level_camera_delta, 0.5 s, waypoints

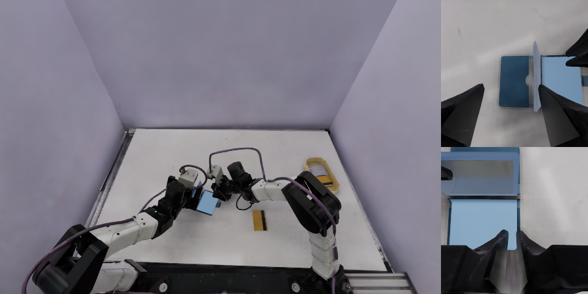R -33 836 470, -77 57 28, 34 0 94, 11. L -147 776 443, 20 48 85, 94 16 -31, 81. Camera 857, -1 75 66, 100 1 0

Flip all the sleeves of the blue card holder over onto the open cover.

R500500500500500500499 L445514513497504501501
